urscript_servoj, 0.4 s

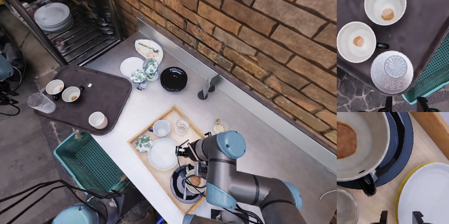R joints 87 -108 149 -129 -68 -5, 274 -47 60, 0 37 -93, -1 93 37, 34. L joints 125 -79 101 -118 -91 -77, 396 694 177, 9 4 -100, -92 -37 -10, 34. Camera 165 3 766, 39 5 -92, 13 -99 0
servoj([1.5099, -1.8837, 2.5949, -2.2532, -1.1937, -0.0799]) # right
rq_move(156) # right
servoj([2.1841, -1.3721, 1.7621, -2.0592, -1.5849, -1.3422]) # left
rq_move(157) # left

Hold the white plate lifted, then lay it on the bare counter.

servoj([1.5065, -1.8913, 2.6034, -2.2589, -1.1932, -0.0676]) # right
rq_move(155) # right
